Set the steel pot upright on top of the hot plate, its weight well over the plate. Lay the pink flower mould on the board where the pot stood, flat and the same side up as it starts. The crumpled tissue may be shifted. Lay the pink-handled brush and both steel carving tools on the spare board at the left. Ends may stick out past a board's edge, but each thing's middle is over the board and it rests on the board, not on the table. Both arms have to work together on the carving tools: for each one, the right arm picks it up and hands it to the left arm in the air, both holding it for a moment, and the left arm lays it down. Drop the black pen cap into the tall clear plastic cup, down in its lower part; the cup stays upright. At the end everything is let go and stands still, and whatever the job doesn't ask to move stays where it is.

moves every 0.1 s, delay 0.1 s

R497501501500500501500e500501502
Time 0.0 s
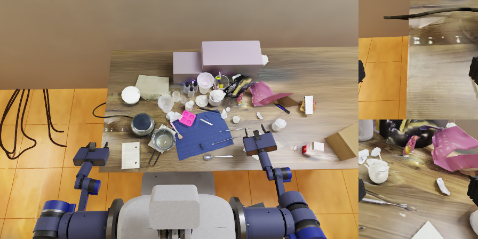C570 R602799351497540592594471515082e627783201 L393800330500565576600501499082e388783193

R489504505498499504500e499504509 L501502499
R476507510496498509500e498508518 L501502499
R463508514495497513500e497510526
R450509517493495516500e496512534
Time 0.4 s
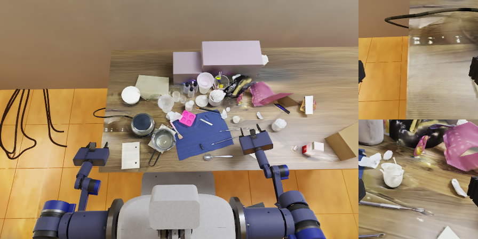C570 R592802354489543589597485519082e626785208 L393800330500565576600501499082e388783193

R437507517491493518500e496512541
R426503516490492519500e496512549
R417501510488490518500e496509554
R410498502486487516500e496506559
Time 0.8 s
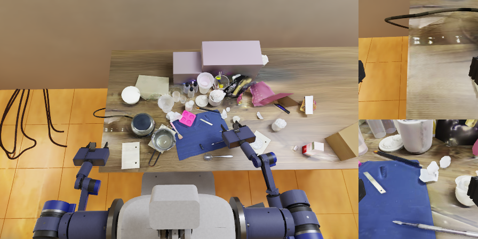C570 R560804360466551579594517530082e624789227 L393800330500565576600501499082e388783193

R410494496485485514500e496502565
R411494486483483510500e496497568
R418495476483483505500e497491570
R430499468483483500500e498485570
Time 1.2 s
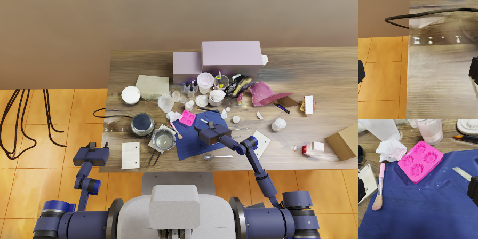C570 R522803352441561553580542542082e622788254 L393800330500565576600501499082e388783193

R446505462483483494500e499478569
R463510461484485489500e499473567
R482515464486488484500e499468564
R501519469489490481500e501464559
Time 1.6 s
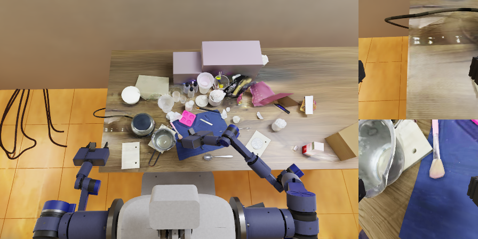C570 R505808335443579522577543547082e621778282 L393800330500565576600501499082e388783193

R516520477491493479500e502462552
R528519485494495477500e501461547
R537517493496498477500e501461540
R541513500498500479500e502463533
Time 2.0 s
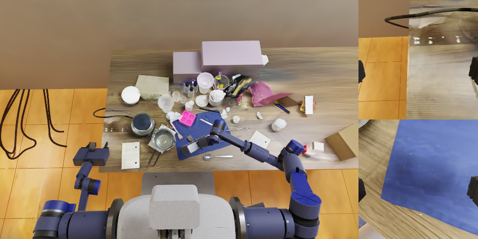C570 R516816327470595509585522549082e622763302 L393800330500565576600501499082e388783193

R540508504499501482500e502468526
R535505507500502485500e502473520
R527503507501501489500e501480514
R516501504501500493500e500489508
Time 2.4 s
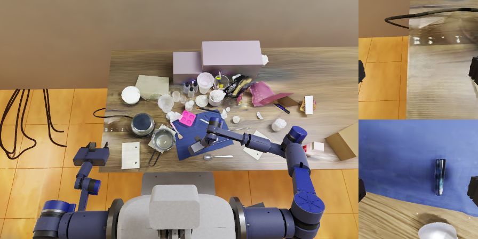C570 R530819328492599509588503547082e622752311 L393800330500565576600501499082e388783193

R507500503500500497500e500495503
R502500502
R502500501
hold
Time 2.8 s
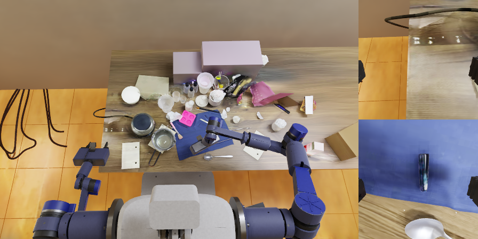C570 R531819329494599508589501546082e622750313 L393800330500565576600501499082e388783193

hold
R501500501500500500460
R500500500500500500460
R500500500500500500460
R500500500500500500469
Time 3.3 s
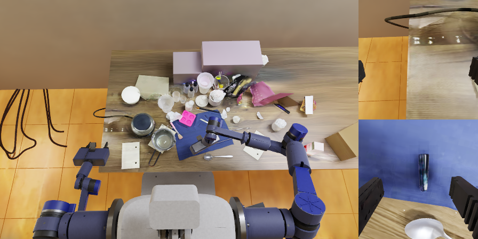C570 R531819329494599509589501546039e622750313 L393800330500565576600501499082e388783193

R500500500500500500482
R500500500500500500492
hold
hold
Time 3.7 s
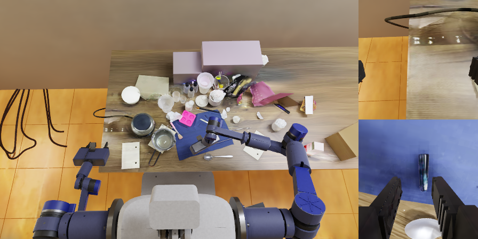C570 R531819329494599509589501546023e622750313 L393800330500565576600501499082e388783193

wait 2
R500501501
R501503501
R501504501
R501504501
R501504501
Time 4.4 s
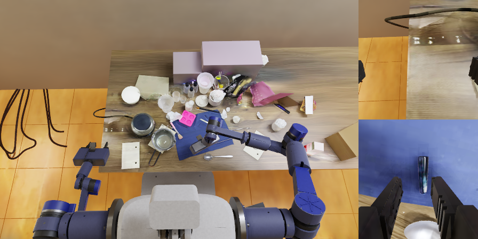C570 R531820329494599509589501547022e622750313 L393800330500565576600501499082e388783193

R501504501
R501504501
R500504501
R501504501
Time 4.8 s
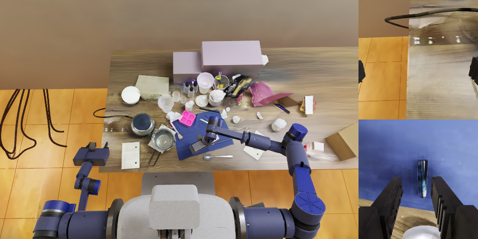C570 R531821330494599509588501547022e622750312 L393800330500565576600501499082e388783193

R501504501
R501504501
R501504502
R501504501
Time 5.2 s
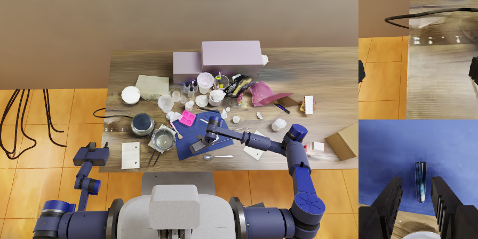C570 R532823331494599509588501547022e622750312 L393800330500565576600501499082e388783193

R501503501
R500503501
R500503501
R500504500
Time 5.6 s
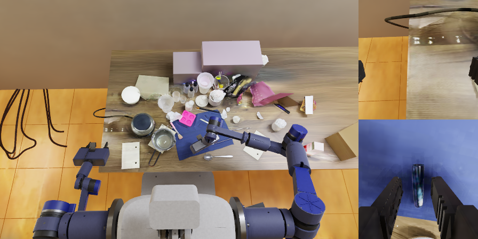C570 R532824331494599509588501547022e622751312 L393800330500565576600501499082e388783193

R500503500
R500503500
R500504500
R501504500
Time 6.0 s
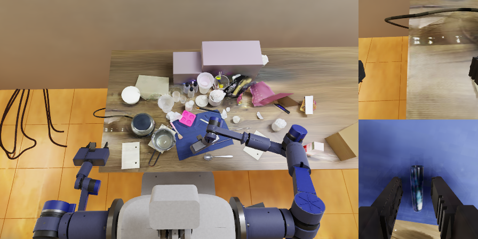C570 R532825331494599509589501546022e623751311 L393800330500565576600501499082e388783193

R500504500
R500504500
R500500500
R500500500
R500501500
R500499500
R501498499
R501499500
R500500500500500500478
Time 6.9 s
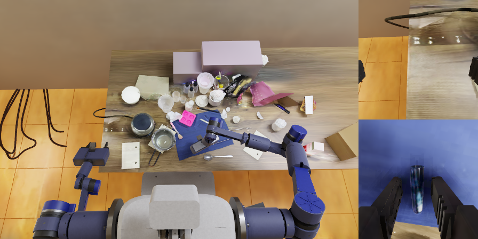C570 R532825331494599509588501547022e623752311 L393800330500565576600501499082e388783193

R500501500500500500478
R500501500500500500491
R500500500500500500495
R500500500500500500494
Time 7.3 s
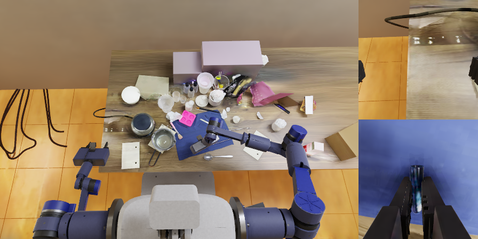C570 R532825331494599509588501547007e623751312 L393800330500565576600501499082e388783193

R500500500500500500494
R500488500
R500476500
R500472500
R500471500
R500483501
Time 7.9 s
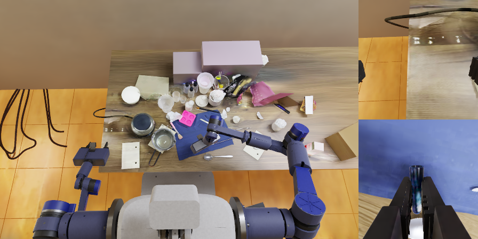C570 R532815330494599508588501547007e623749313 L393800330500565576600501499082e388783193

R500496501
hold
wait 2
R492498506501499501494e495502500
R472492525505498505494e483508500
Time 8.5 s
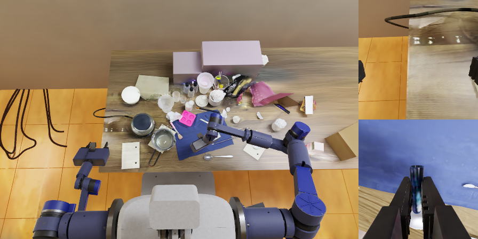C570 R532814332494599509588501547007e620748314 L393800330500565576600501499082e388783193

R449484548511497510494e469515500
R432475563515495513494e455519498
R426467573516496513494e444521495
R430464575516497512494e436521491
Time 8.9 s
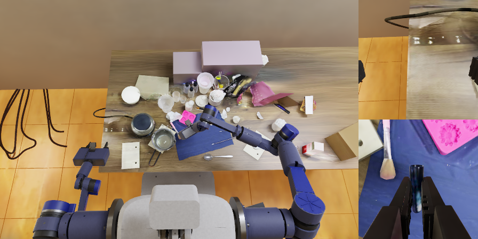C570 R505803358476593528584505554007e604754313 L393800330500565576600501499082e388783193

R441468571515498510494e435518486
R454475562512499507494e437513484
R466486549509500504494e441508483
R476496536506500501494e450504483
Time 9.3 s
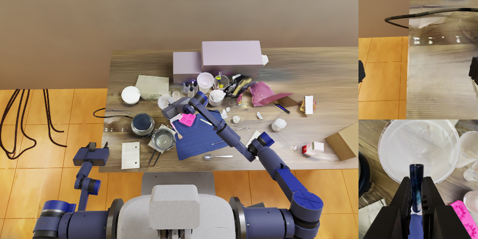C570 R485792386466583545582503557007e580760307 L393800330500565576600501499082e388783193

R484504522e461501486
R491504511501500500494e478500492
R497501504e492500497
hold
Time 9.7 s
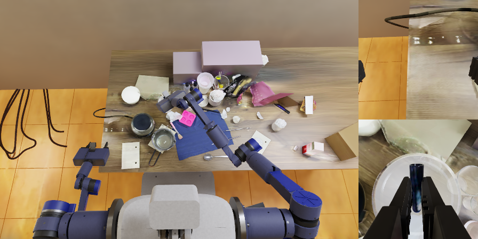C570 R481793392466581547582501557007e568761303 L393800330500565576600501499082e388783193

hold
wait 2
R500506499
R501512499
R501515499
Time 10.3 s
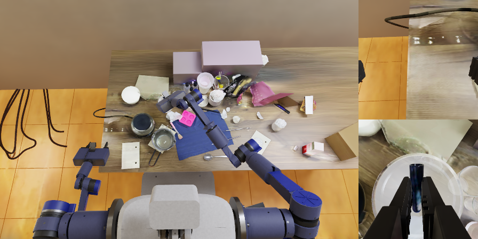C570 R480795392466581547582501557007e568762302 L393800330500565576600501499082e388783193

R501512499
R501506499500500499524
R500502500500500500524
R500500500500500500515
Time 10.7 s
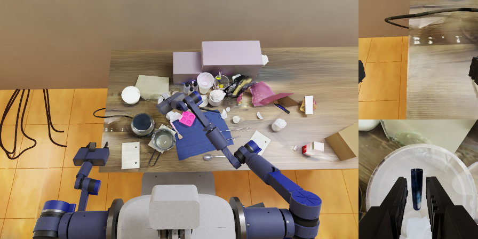C570 R480798391466581547582501557029e568763301 L393800330500565576600501499082e388783193

hold
hold
hold
hold
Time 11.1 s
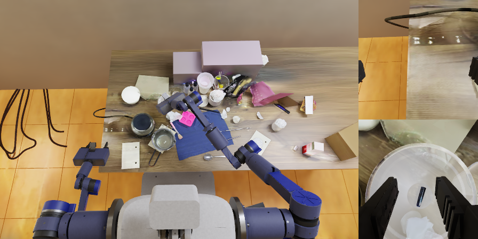C570 R480798391466581547582501557029e568762301 L393800330500565576600501499082e388783193

R500488500
R500476500
R500473500500500500490
R500471501500500500490
R500483501500500500494
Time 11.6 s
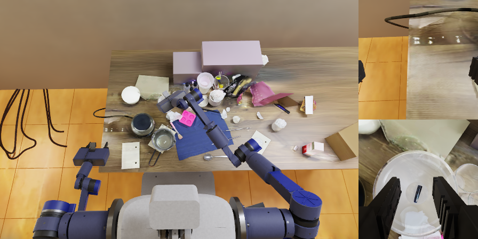C570 R482789391467582547582500557022e568760303 L393800330500565576600501499082e388783193

R499495500
hold
hold
hold
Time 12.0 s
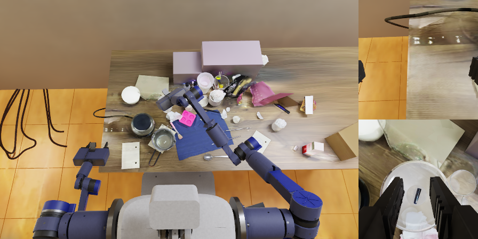C570 R481787392467582548582500557020e569759304 L393800330500565576600501499082e388783193

hold
R505502501500499499500e505501501
R517507502500495497500e517502505
R534513503501490493500e534503509
R553519504502486489500e550503512
R567522501501483487500e563500513
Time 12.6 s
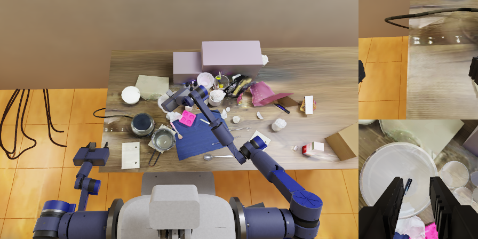C570 R493793392468584543572492569020e581760307 L393800330500565576600501499082e388783193

R581526496499480484500e575495511
R592526490498478483500e582489507
R600524482496477484500e588483501
R604520473493476485500e588477495
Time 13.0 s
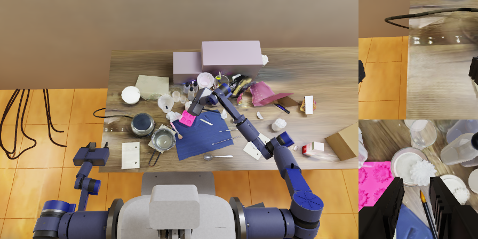C570 R530803387476592531541480589020e613756310 L393800330500565576600501499082e388783193

R604515466491477486500e584471488
R599510459490479488500e579467482
R591505455490481491500e570466477
R580500456490485494500e559468475
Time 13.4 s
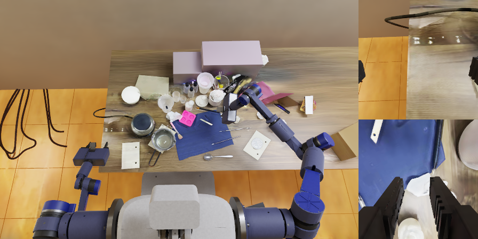C570 R571808370485598512505489599020e645744304 L393800330500565576600501499082e388783193

R564497459490488496500e546472477
R546496468492491497500e532478482
R527497482496495498500e518487488
R510498493e507495495
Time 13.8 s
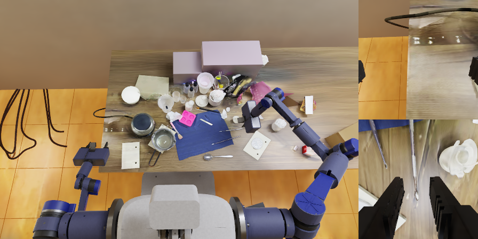C570 R592807357489599499491500600020e661735297 L393800330500565576600501499082e388783193

R502500499
hold
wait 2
R499515501e498506498
R499544501e494518495
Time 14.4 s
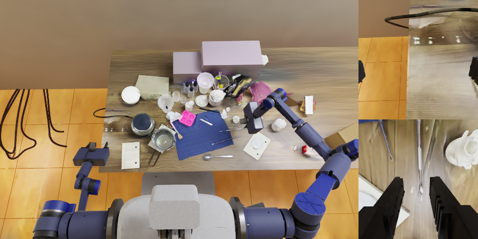C570 R593808357489599499491500600020e662736296 L393800330500565576600501499082e388783193

R500549499e494520494
R500525497e498510496
R500506499
hold
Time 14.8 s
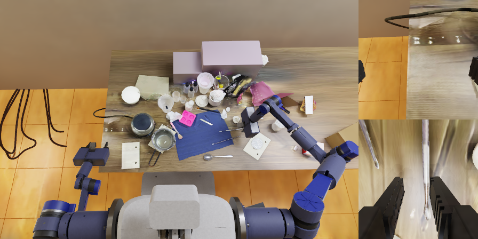C570 R593822355489599498491501600020e660740294 L393800330500565576600501499082e388783193

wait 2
L505500502500501499500e500501503
L522497509500502495500e499506512
L544493518501505489500e498511525
L564488523501508485500e497514537
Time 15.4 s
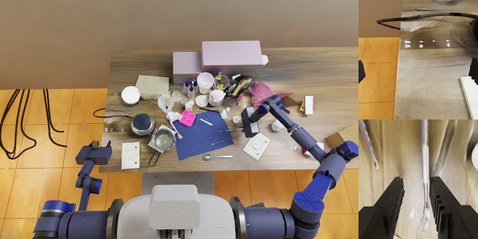C570 R593822356489599498491501600020e660740294 L403798334508563577600492496082e388786200

L579482524499511483500e496516549
L594477521498514482500e496517561
L601473513496517483500e496513568
L606473502494520486500e496508577
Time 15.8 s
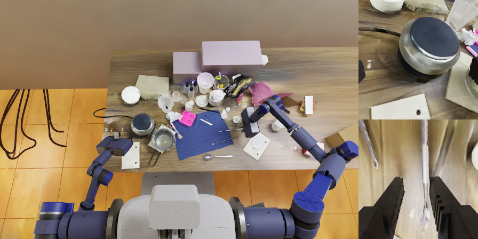C570 R593822356489599498491501600020e660740294 L442790342541560569591465477082e386791223

L602475490491521490500e496501582
L593481478489522496500e497494586
L577491469488521502500e497485585
L559503463488519508500e496477583
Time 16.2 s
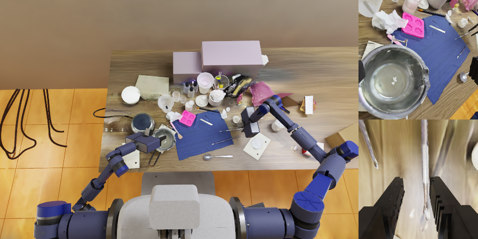C570 R593822356489599498491501600020e660740294 L483783332563566541577452458082e385788257

L538513464488515514500e496468581
L517521469489512519500e497462576
L497525477490508522500e497457569
L481526487492504523500e498455559
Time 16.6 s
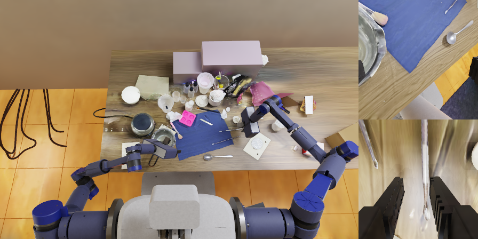C570 R593822356489599498491501600020e660740294 L492792317549586515580463453082e384774288

L470524495494501524500e498455551
L464519502496498523500e499456542
L464513506498496520500e499461534
L467508508500496517500e500467526
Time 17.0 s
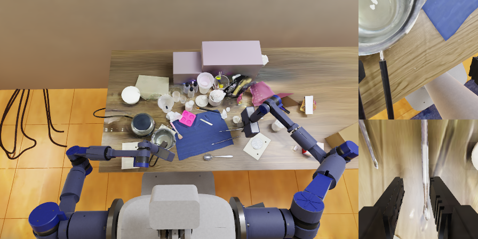C570 R593822356489599498491501600020e660740294 L478802316517598508589488456082e383758307

L474504508500497513500e500476517
L485502506500498507500e500486510
L494500503e499494504
hold
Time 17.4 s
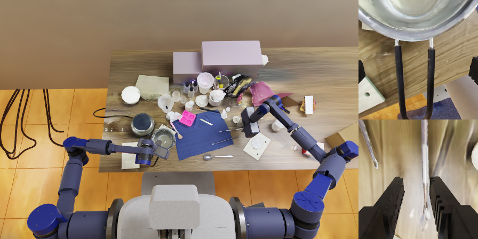C570 R593822356489599498491501600020e660740294 L471803318504600508591499459082e383750313

hold
hold
hold
L500506500500500500475
L499512500500500500475
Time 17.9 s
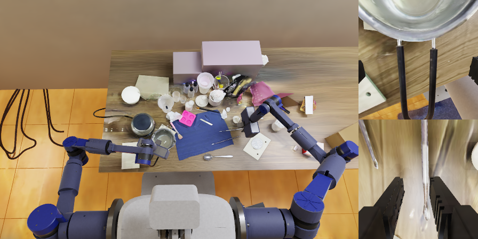C570 R593822356489599498491501600020e660740294 L470804319504600509591500459071e382750313

L499514499500500500487
L500514499
L500514500
L500513500
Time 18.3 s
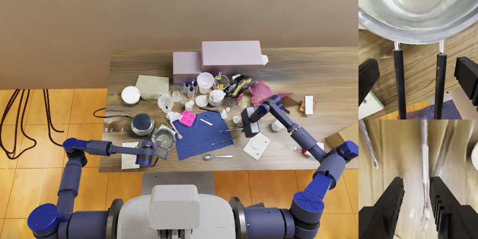C570 R593822356489599498491501600020e660740294 L470810319504600509592500460059e381751311

L500513500
L500512500
L499507499
L500502499500500500460
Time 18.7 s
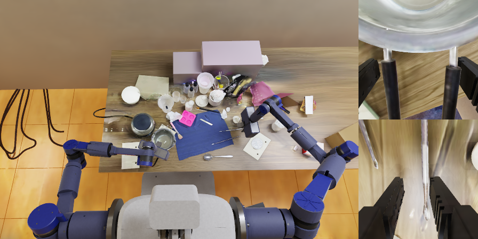C570 R593822356489599498491501600020e660740294 L470814319504600509592500460058e381753310

L500501500500500500460
L500500500500500500460
L500500500500500500462
L500500500500500500462
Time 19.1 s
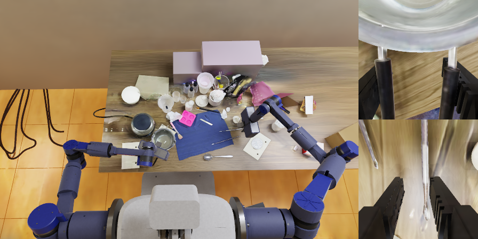C570 R593822356489599498491501600020e660740294 L470814319504600509592500460039e381753310

L500500500500500500462
L500493500
L500485500
L500478499
L500472501
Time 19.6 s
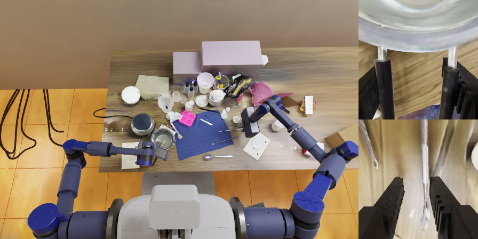C570 R593822356489599498491501600020e660740294 L469810318503600508592500460039e381752311

L501482501
L501496500
hold
hold
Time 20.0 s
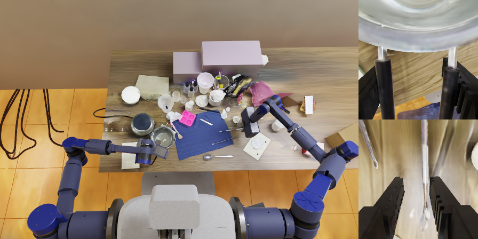C570 R593822356489599498491501600020e660740294 L470806319503600508592500460039e382750312

hold
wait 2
L500497505e500502499
L499489516502500499490e500508495
L495480529504499498490e500516489
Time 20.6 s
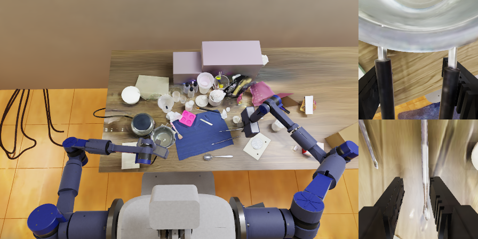C570 R593822356489599498491501600020e660740294 L470803322504599510592500460039e382752311

L486475539504497498490e500523484
L474477540503495498490e500526480
L462482537500493499490e500528476
L454490529497492501490e502527476
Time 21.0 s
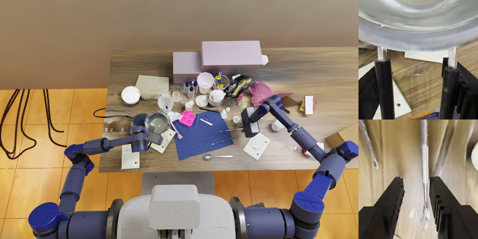C570 R593822356489599498491501600020e660740294 L459792339505599515594500465039e382761304

L454496520496492501490e503523478
L460502510495494501490e502519481
L475503503496496501490e501511489
L491502500e501504496
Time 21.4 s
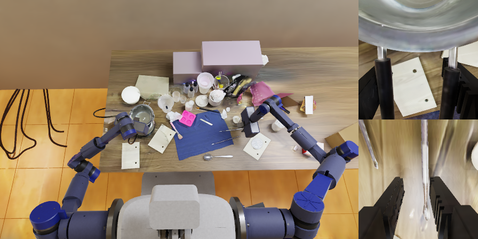C570 R593822356489599498491501600020e660740294 L442792345502600509597500475039e383769297

hold
hold
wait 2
L500505500
L500511500501501500490
